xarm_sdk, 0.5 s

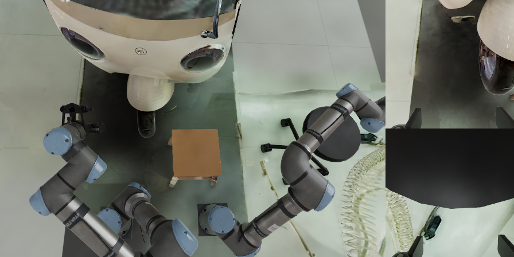R 461 -991 447, 11 -25 -96, 92 40 0, 87. L 374 312 566, 48 0 -88, 1 -100 1, 88. Camera 7 6 1596, 32 -11 -94, -3 -99 10
right.set_servo_cartesian([460.9, -991.2, 447.0, -180.0, 16.0, 113.7])
right.set_gripper_position(848)
left.set_servo_cartesian([373.6, 311.8, 565.7, 179.7, -28.5, 1.0])
left.set_gripper_position(850)

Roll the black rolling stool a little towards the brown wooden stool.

right.set_servo_cartesian([457.8, -978.7, 391.3, -179.8, 12.9, 114.0])
